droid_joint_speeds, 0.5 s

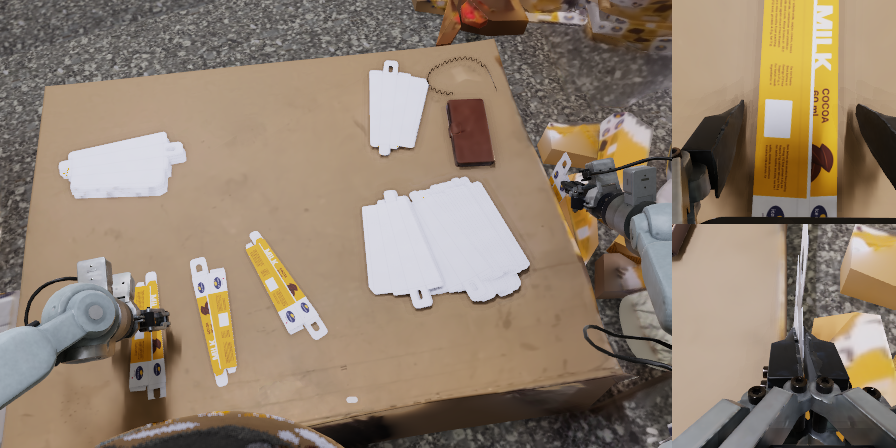R joints -20 38 -27 34 64 -8 -25, 627 -603 37, 74 6 -67, 6 -100 -2, 3. L joints 1 -36 63 -92 -119 27 -45, 469 267 16, 24 0 -97, 1 -100 1, 70. Camera 103 -36 1051, 45 -7 -89, -16 -99 0

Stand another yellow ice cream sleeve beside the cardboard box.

[0.00, 0.08, 0.12, -0.13, -0.14, -0.01, -0.10, 1.00, -0.06, -0.01, 0.10, 0.02, -0.02, -0.04, 0.03, 0.25]
